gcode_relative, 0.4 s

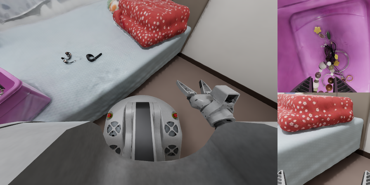R 287 -258 121, 94 0 -34, 0 -100 1, 119. L 223 726 157, 12 21 -97, -79 62 4, 31. Base. Head 0 62. Camera 35 25 482, 46 0 -89, 0 -100 0

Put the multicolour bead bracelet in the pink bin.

T2 G91 G1 X-2.6 Y19.9 Z-54.1 A-1.7 B-0.5 C5.9 S19.6
